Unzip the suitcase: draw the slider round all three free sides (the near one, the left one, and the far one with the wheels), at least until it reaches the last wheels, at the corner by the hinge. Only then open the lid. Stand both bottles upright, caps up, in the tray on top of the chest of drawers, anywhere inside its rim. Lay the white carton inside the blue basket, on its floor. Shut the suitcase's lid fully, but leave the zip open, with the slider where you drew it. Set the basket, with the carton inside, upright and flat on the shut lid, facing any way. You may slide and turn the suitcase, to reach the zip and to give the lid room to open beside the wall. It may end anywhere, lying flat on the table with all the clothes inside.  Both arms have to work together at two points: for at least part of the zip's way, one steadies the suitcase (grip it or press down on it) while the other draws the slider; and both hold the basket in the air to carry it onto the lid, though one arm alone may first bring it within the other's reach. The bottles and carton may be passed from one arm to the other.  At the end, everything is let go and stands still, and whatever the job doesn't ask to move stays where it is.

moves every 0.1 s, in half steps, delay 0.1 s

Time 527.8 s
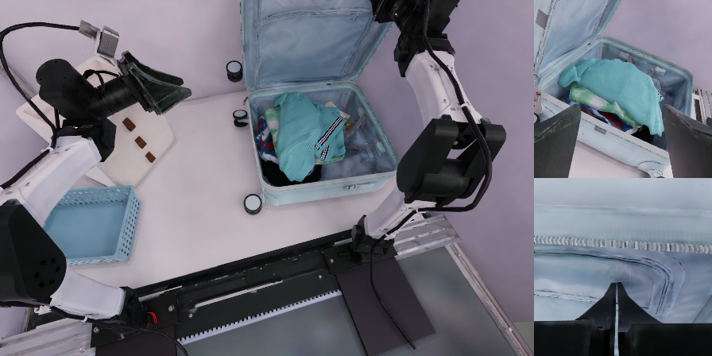C557 R568565429473482595596502527000 L454590370583489555550471419067

R482494603486502492500 L402632428450440530490
R480506604483502493500 L402632419452442532493
R483516572485500494500 L403630414453448537489
R484522537489500495500 L405630408454452539493
R492562485479500494514 L404632403452456541490
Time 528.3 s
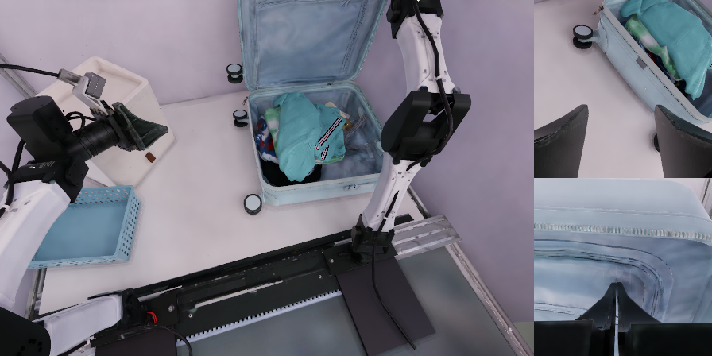C557 R566562449475488596597501525000 L435609356555519581581464454053

R496584453471498492512 L406632398449458542494
R494622445459496489523 L405628393447460544495
R494626438454494485512 L403624391444462545500
R496620437459494485521 L404620387439464548500
R497630435457494484512 L403616383437468549500
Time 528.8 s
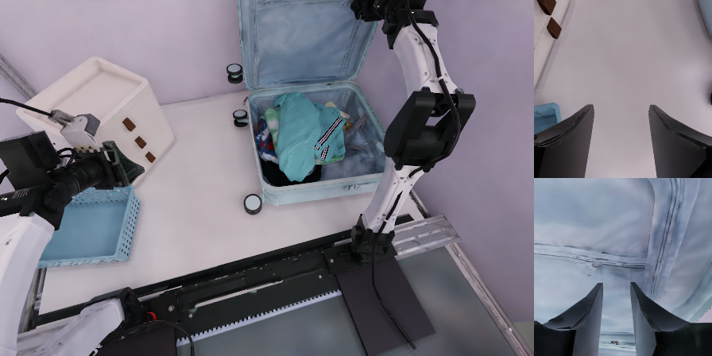C557 R567581445476510596597502524025 L417629339522553582597477489045

R498644431457492484521 L414620383437474547500
R500644432457492484512 L421626385440478544500
R502640432459492485520 L448594415459488530500
R500636432461492485511 L470554448476496520500
R500634430461492485508 L487516480493500511500
